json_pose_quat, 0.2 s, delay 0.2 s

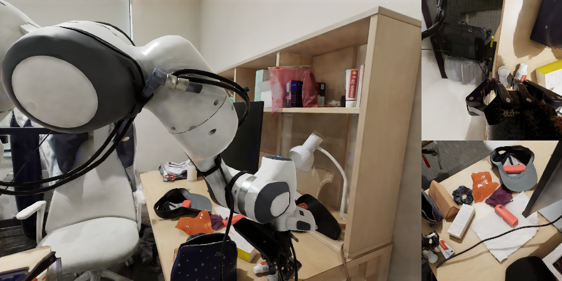R 665 -168 16, 8 -1 -100, 8 100 0, 31. Camera 226 -487 469, 55 83 -14, 84 -55 2
{"arm": {"position": [0.665, -0.168, 0.016], "rotation": [0.042, 0.040, 0.998, -0.002], "gripper": 0.031}}

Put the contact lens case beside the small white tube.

{"arm": {"position": [0.665, -0.168, 0.014], "rotation": [0.039, 0.039, 0.998, -0.001], "gripper": 0.000}}
